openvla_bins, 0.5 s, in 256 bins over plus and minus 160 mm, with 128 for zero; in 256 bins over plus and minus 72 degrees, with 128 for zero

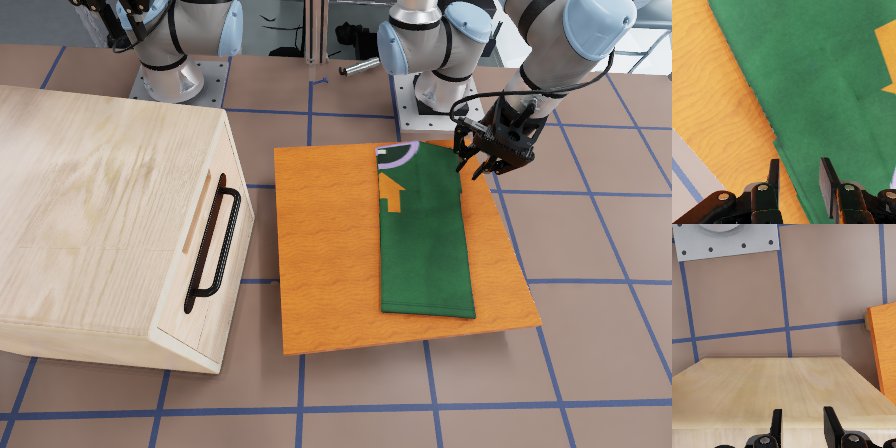R -282 -264 474, -6 49 87, 100 8 3, 31. L 257 -105 680, -16 45 88, -87 -48 8, 31. Camera 713, 6 -48 -87

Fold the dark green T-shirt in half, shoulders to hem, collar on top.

128 128 128 128 128 128 90 87 82 169 121 166 189 88
